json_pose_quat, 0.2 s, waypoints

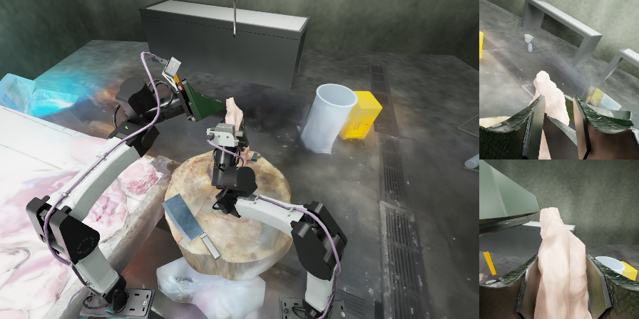R 391 -31 440, 82 -9 57, -15 -99 6, 48. L 394 14 493, 39 -89 21, -88 -30 36, 33. Camera -126 -62 825, 69 1 -73, 5 -100 2
{"right": {"position": [0.391, -0.031, 0.440], "rotation": [0.081, 0.464, -0.008, 0.882], "gripper": 0.048}, "left": {"position": [0.394, 0.014, 0.493], "rotation": [0.540, 0.582, -0.237, 0.560], "gripper": 0.033}}

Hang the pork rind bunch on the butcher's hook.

{"right": {"position": [0.386, -0.035, 0.448], "rotation": [0.070, 0.447, -0.027, 0.891], "gripper": 0.010}, "left": {"position": [0.386, 0.021, 0.496], "rotation": [0.540, 0.577, -0.244, 0.562]}}
